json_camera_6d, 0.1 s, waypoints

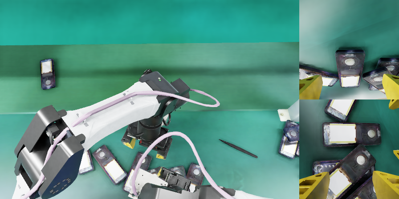R 19 223 654, -36 6 93, 40 -89 21, 51. L -11 138 718, -10 67 74, 94 31 -16, 69. Camera 763, 0 -45 -89
{"right": {"position": [0.019, 0.223, 0.654], "rotation": [-0.843, -0.447, -0.300, 0.399, -0.893, 0.208], "gripper": 0.051}, "left": {"position": [-0.011, 0.138, 0.718], "rotation": [0.337, -0.673, 0.658, 0.936, 0.312, -0.160], "gripper": 0.069}}

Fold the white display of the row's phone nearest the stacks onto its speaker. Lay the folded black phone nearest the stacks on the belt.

{"right": {"position": [0.010, 0.227, 0.649], "rotation": [-0.852, -0.412, -0.322, 0.353, -0.908, 0.228], "gripper": 0.050}, "left": {"position": [-0.017, 0.143, 0.715], "rotation": [0.331, -0.637, 0.696, 0.934, 0.324, -0.149], "gripper": 0.068}}
